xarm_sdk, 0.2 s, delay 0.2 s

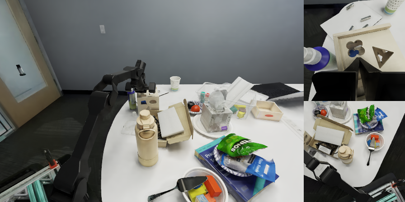R 560 295 145, 51 35 -79, 58 -82 1, 0. Camera 38 -328 573, 59 61 -52, 70 -71 -4
arm.set_servo_cartesian([560.0, 294.6, 144.8, 179.6, -38.1, 35.6])
arm.set_gripper_position(0)

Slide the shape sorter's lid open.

arm.set_servo_cartesian([570.3, 282.4, 139.2, 179.6, -38.5, 33.4])
